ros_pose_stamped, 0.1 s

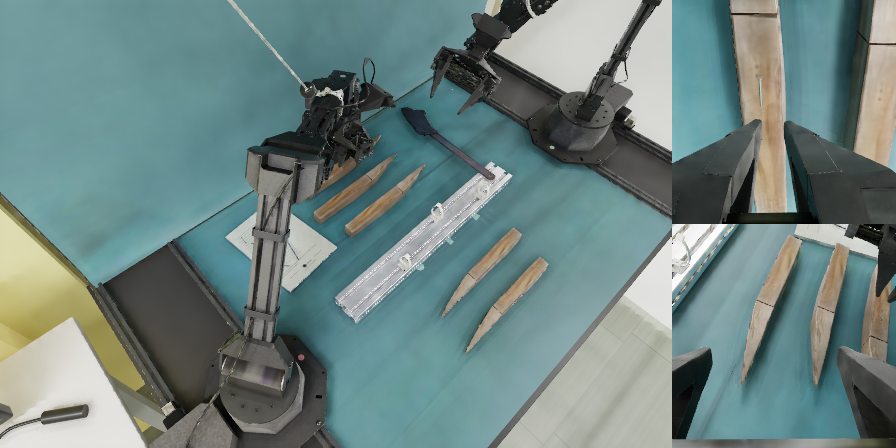R 200 -192 150, -22 92 -31, 93 29 21, 65. L 291 44 56, -2 4 -100, -100 0 2, 11. Camera -211 496 792, 42 -37 -83, -66 -75 0
right_pose: {position: {x: 0.2002, y: -0.1917, z: 0.1504}, orientation: {x: -0.430, y: -0.687, z: -0.411, w: 0.417}}
right_gripper: {position: 0.0645}
left_pose: {position: {x: 0.2906, y: 0.0440, z: 0.0556}, orientation: {x: -0.708, y: 0.706, z: 0.021, w: 0.006}}
left_gripper: {position: 0.0108}

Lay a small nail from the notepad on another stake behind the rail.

right_pose: {position: {x: 0.2001, y: -0.1915, z: 0.1505}, orientation: {x: -0.429, y: -0.687, z: -0.410, w: 0.418}}
right_gripper: {position: 0.0656}
left_pose: {position: {x: 0.2950, y: 0.0847, z: 0.0726}, orientation: {x: -0.723, y: 0.690, z: 0.025, w: 0.006}}
left_gripper: {position: 0.0112}
